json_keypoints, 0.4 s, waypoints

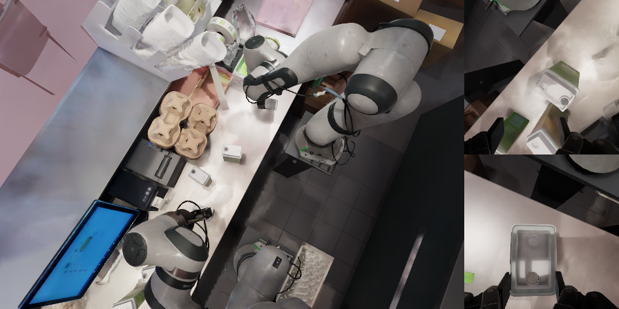R 270 -338 90, -28 10 -96, -35 92 20, 53. L 269 207 304, -14 -27 -95, 71 65 -29, 67. Camera 185 125 1210, 8 -16 -98, -88 -47 0
{"right": {"points": [303.4, -350.0, 204.4, 283.0, -370.7, 82.5, 257.6, -304.3, 97.0]}, "left": {"points": [286.6, 238.8, 418.4, 299.8, 234.5, 291.6, 238.6, 178.5, 316.8]}}

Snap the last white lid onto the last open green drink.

{"right": {"points": [313.9, -351.3, 260.4, 279.9, -323.3, 147.6, 269.3, -296.1, 162.3]}, "left": {"points": [288.3, 209.9, 425.3, 298.1, 183.0, 300.8, 245.1, 125.7, 339.6]}}
